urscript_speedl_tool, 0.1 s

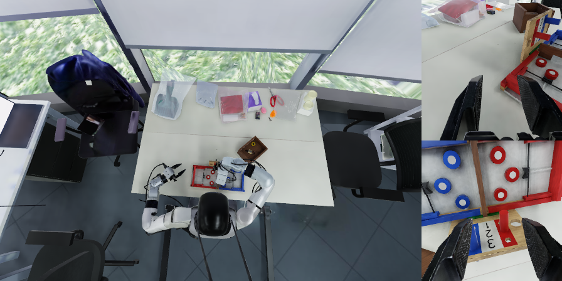R 58 1000 162, -20 98 -6, -96 -18 20, 51. L -153 1027 184, 79 23 57, 59 -1 -81, 37. Camera 1122, 1 95 32, 100 -1 0

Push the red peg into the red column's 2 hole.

speedl(in_tool([-0.008, -0.065, -0.026, -0.30, 0.23, 0.53]), a=5) # right
rq_move(97) # right
speedl(in_tool([0.000, 0.000, 0.000, 0.00, 0.00, 0.00]), a=5) # left
rq_move(139) # left
